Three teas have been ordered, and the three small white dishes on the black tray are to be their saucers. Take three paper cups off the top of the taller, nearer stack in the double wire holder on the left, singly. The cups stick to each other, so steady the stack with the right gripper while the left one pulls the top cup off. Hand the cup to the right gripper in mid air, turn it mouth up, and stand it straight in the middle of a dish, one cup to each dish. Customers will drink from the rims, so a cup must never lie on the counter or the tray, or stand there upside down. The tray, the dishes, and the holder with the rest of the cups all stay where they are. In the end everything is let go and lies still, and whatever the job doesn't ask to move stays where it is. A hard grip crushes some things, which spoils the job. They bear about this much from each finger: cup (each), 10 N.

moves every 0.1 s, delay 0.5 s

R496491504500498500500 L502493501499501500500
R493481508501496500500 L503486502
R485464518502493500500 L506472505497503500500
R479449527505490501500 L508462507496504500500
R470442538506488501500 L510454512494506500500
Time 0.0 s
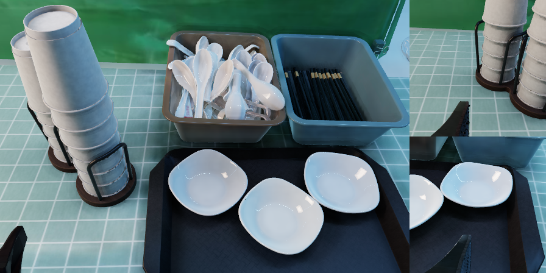C548 R580601292492540591599497511100 L439593295501523597600497500100

R463441546507486501500 L512451515493507500500
R455447552506486501500 L513451520493507501500
R451453555506486502500 L513452523492506501500
R445462555507486502500 L514455527491506501500
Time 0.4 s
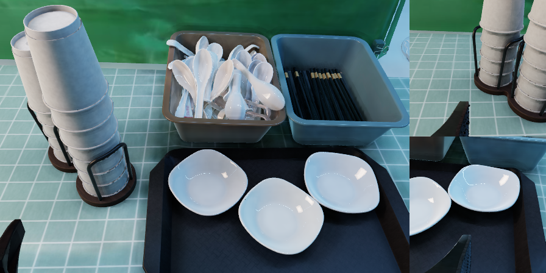C548 R577596294487542590599497515100 L440588296502524597600497499100

R441468554507486503500 L516456530491507501500
R435476551508486503500 L518461534490507501500
R431481548508486504500 L519464537489507502500
R427487541508486505500 L521471538487506503500
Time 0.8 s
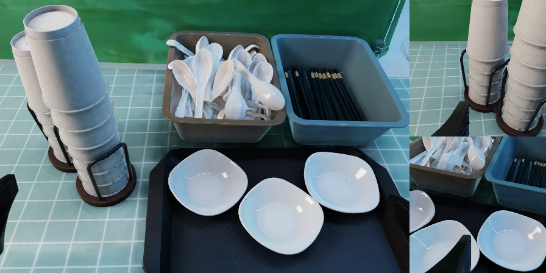C548 R565580308473539588595498530100 L443571301508530595600499493100

R424491536508485505500 L522477538486506504500
R421494527509485506500 L520485534486505503500
R419497522510485507500 L518491529488504503500
R417501512510484508500 L515496521491503502500
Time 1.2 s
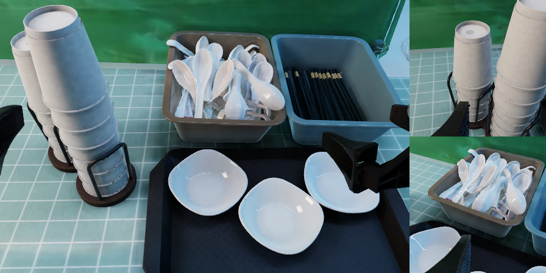C548 R546572324458534584589498545100 L448556310514539591599499485100

R417502506510484509500 L512498516493503502500
R417505497510484509500 L507500510495502501500
R418508491510484510500 L505499505
R430509487508486509500 L503500502
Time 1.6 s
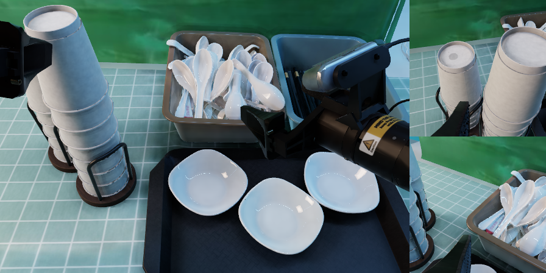C548 R521573335444528578581500559100 L454548322518552583598501479100

R442508485507488508500 L503500502
R459504488506491507500 L503500502
R471501490505493506500 L503500502
R483497495504496504500 L503500501
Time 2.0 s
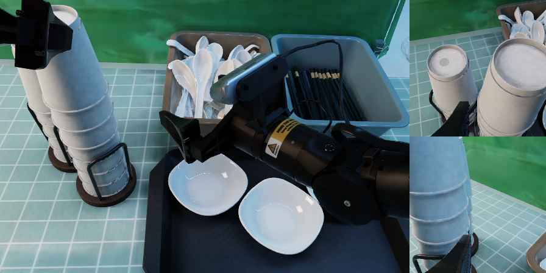C548 R491578335427516567568501573100 L456548327518559578597501477100

R491495498503498503500 L502500501
R495494499502499502500
R496494500502499502500
R497494500
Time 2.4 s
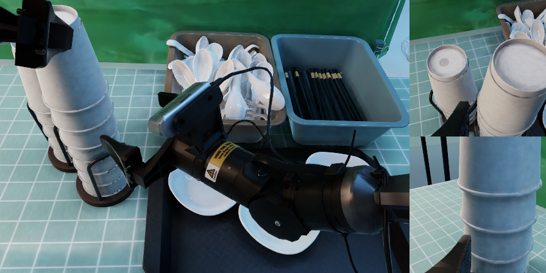C548 R477582331420509560560501580100 L456548327518560578597501477100

R497495500
R498496500
R498498500
hold
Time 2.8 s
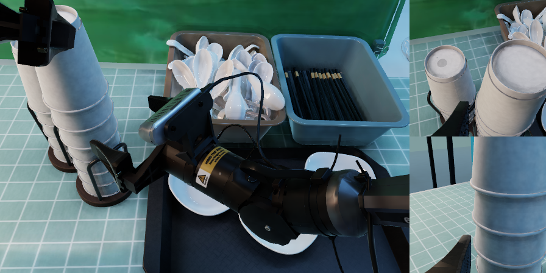C548 R475583330419508558558501581100 L457548327519560578597500476100

hold
hold
hold
R491499504 L501505508501499500500
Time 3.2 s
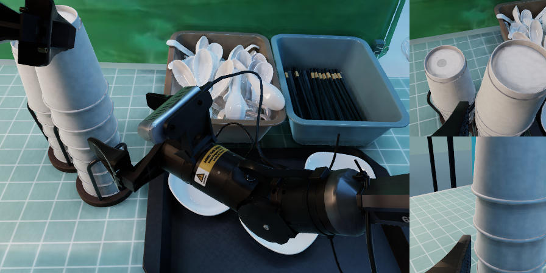C548 R474582330419506558558501581100 L457548327519560578597500476100

R481498509 L503510516
R469499517 L505518528
R462502523 L506524536
R465505523 L505524534
R472507521 L504520529
R482507515 L503513520
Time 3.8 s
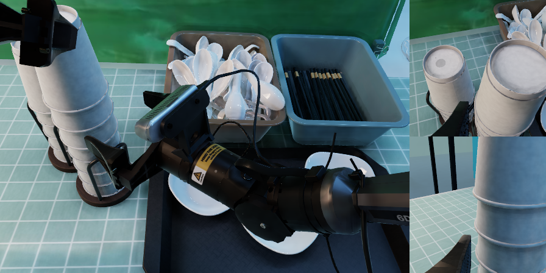C548 R471580331418504557557501582100 L458549329519560578597500476100

R488506510 L501508513
R495505506 L500504507
R498503503 L499502504
R500503502 L499501502
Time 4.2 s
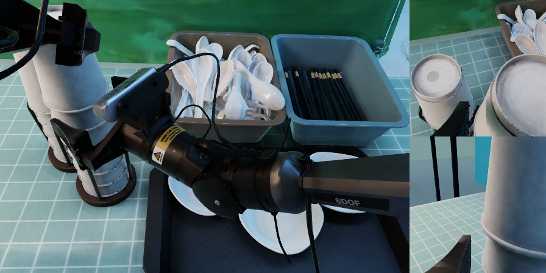C548 R460580337418503557557500582100 L460555338519561577597500476100

R501503501 L499501502
R501503501 L499501502
R501503501 L498501502
R501503501 L498501501
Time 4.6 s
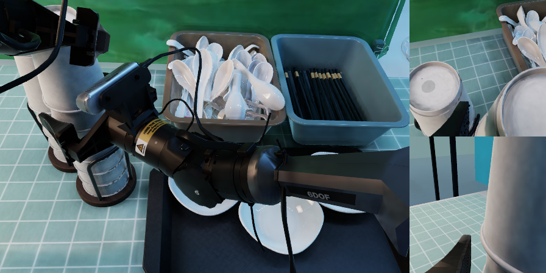C548 R456581340418504557557500582100 L461558342519560578597500476100

hold
hold
hold
hold
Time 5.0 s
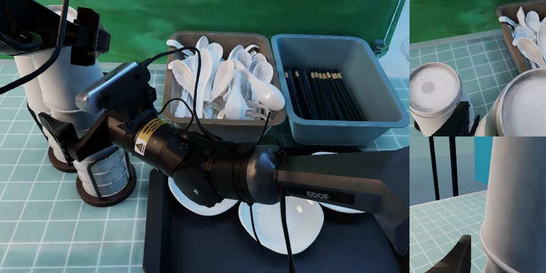C548 R456581340418504557557501582100 L461558342519560578597500476100

R500499500501499500480 L499499500501499500465
R500499500500499501480 L499500500501499500465
R500499500500500501489 L500499500501500499479
L501498499
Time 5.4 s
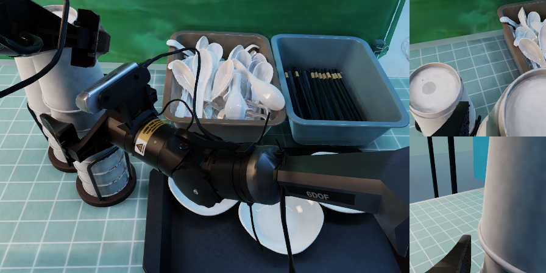C548 R456582341418506557558501582100 L461559342519560578597501476100

hold
hold
hold
hold
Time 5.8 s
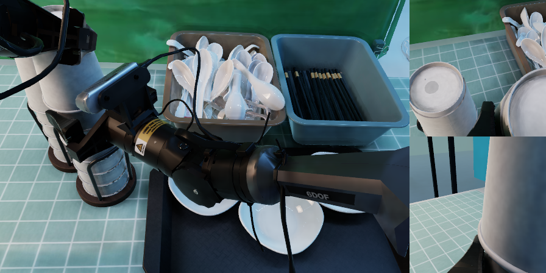C548 R456582341418506557557501582082 L460559343518559579597501478067

hold
hold
hold
hold
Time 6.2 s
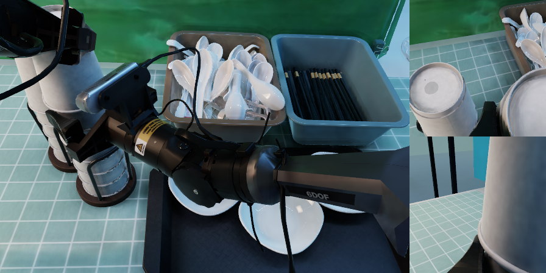C548 R456582341418506557557501582082 L460559343518559579597501477067

hold
hold
hold
L501497500
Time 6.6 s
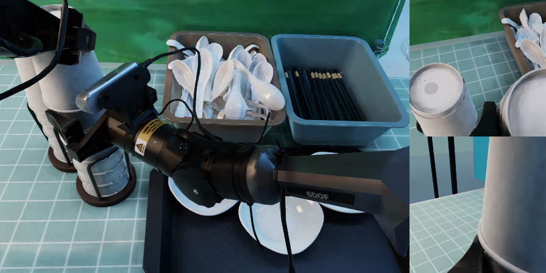C548 R456582341418505557557501582082 L460559342518559579597501477067

L501494501
L501484501
L501474501
L500462501
L500456500
R500501500500500499519 L501456500496499500500
R500501500500500499519 L501459500495498499500
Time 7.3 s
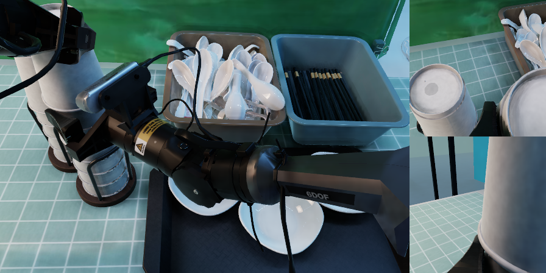C548 R456581341418505557557501582082 L460557342519558579597501477067

R506502496500500499511 L508475501492496493500
R511502493 L514488502490494488500
R525498483499500498500 L521501504487491481500
R535489476499500498500 L526507505485489477500
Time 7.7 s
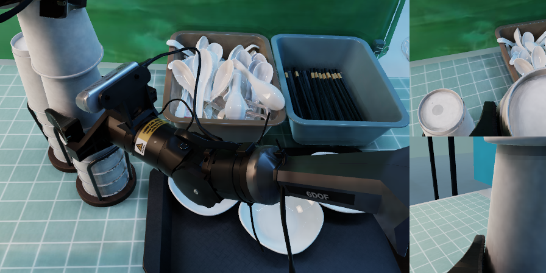C548 R456581341418505557557501582085 L461543342519556580597500476067

R551480466497500498500 L529511505484488475500
R561476461494501498500 L531513504483487474500
R567472468487506506500 L533516503482487474500
R567470478480510514500 L535517503482487474500
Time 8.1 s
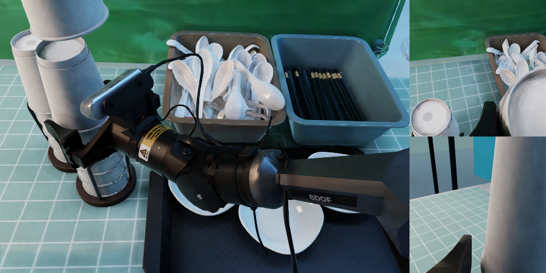C548 R458585339418508557557501582099 L464532342522558578597488481067

R561472490475514522500 L536519504483488474500
R557473497472516527500 L537520504483488474500
R552476502473516530500 L538521505484488474500
R550477503474515532500 L539523506484488474500
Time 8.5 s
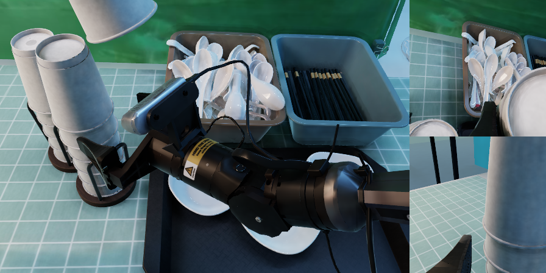C548 R477578326419513557558505581099 L475534344531563572590456500067

R548479504475515533500 L538525507484488473500
R547478504476515534500 L537526506484488473500
R546479503478515535500 L535527506484487474500
R546481503479514536500 L534527505483487474500
